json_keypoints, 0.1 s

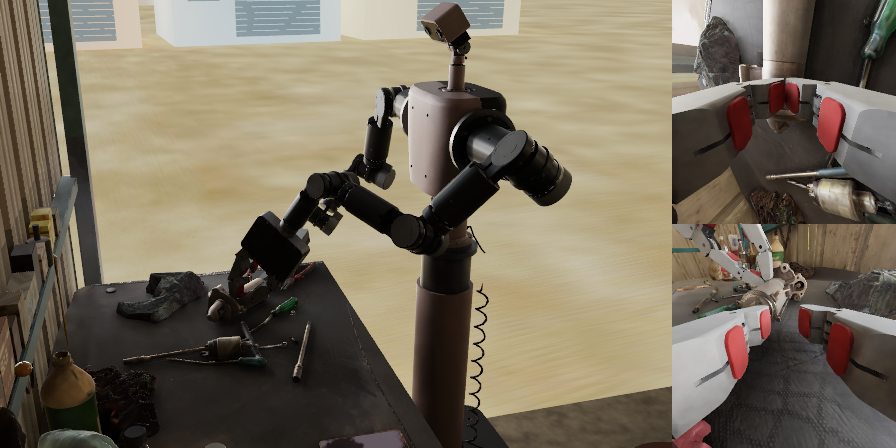R 517 -135 30, 55 81 -20, 82 -57 -8, 42. L 579 16 55, 42 -40 -81, -59 56 -58, 11. Base. Camera 750 1660 856, -24 -91 -34, -97 25 0
{"right": {"points": [451.6, -232.9, 54.3, 491.7, -117.6, 32.5, 542.6, -153.2, 27.2]}, "left": {"points": [528.4, 64.6, 152.3, 569.9, 24.9, 45.7, 588.1, 7.7, 63.7]}, "base": [0.0, 0.0, 0.000]}

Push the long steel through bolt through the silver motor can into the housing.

{"right": {"points": [451.5, -232.9, 54.2, 492.7, -118.3, 32.4, 541.7, -152.6, 27.4]}, "left": {"points": [526.6, 63.4, 150.6, 567.0, 24.4, 43.4, 585.3, 7.1, 61.0]}, "base": [-0.2, 0.0, -0.001]}
